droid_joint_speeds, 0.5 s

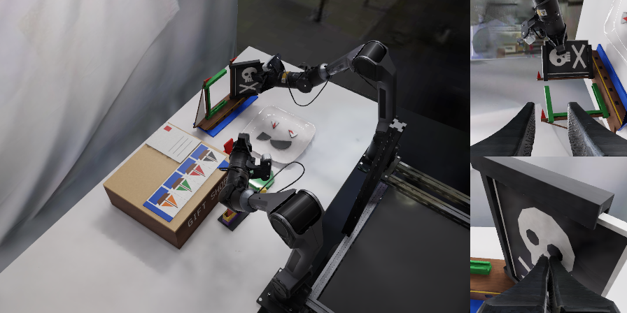R joints 1 110 -54 1 -29 0, 512 -281 155, 93 2 -37, 2 -100 0, 0. L joints -10 90 -37 67 -59 50, 317 62 248, 43 -89 -14, -6 12 -99, 26. Camera -109 693 1158, 36 -49 -79, -81 -59 0

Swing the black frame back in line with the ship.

[-0.02, 0.21, -0.36, 0.17, 0.14, -0.13, 1.00, 0.00, 0.00, 0.00, 0.00, 0.00, 0.00, 0.73]
